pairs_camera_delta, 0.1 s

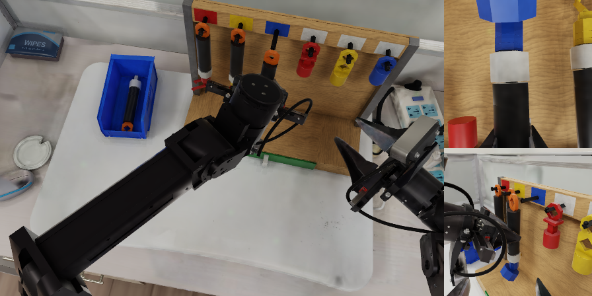R 196 -22 586, -67 -68 30, 74 -60 31, 48. L 79 -120 689, 33 -58 75, -92 -35 14, 24. Camera 817, 0 -41 -91

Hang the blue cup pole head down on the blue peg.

R: position x=+0 y=+0 z=+0 grip=+1 | L: position x=+1 y=-5 z=+3 rotation rx=-0.2 ry=+0.2 rz=+0.2 grip=-24
